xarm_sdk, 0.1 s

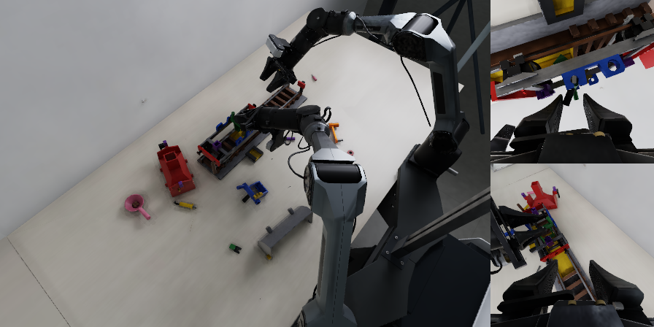R 510 -171 127, 30 62 -72, 83 -54 -12, 57. L 485 -25 109, 87 15 -48, 2 94 33, 36. Camera 103 413 797, 34 -40 -85, -76 -65 0
right.set_servo_cartesian([509.7, -171.4, 127.5, -170.3, -42.8, 50.5])
right.set_gripper_position(482)
left.set_servo_cartesian([485.3, -25.2, 109.3, 145.0, 54.5, 149.0])
left.set_gripper_position(310)

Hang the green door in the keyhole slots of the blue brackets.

right.set_servo_cartesian([509.8, -171.4, 127.6, -170.2, -42.8, 50.5])
right.set_gripper_position(487)
left.set_servo_cartesian([486.0, -25.2, 115.5, 144.8, 55.1, 148.9])
left.set_gripper_position(314)
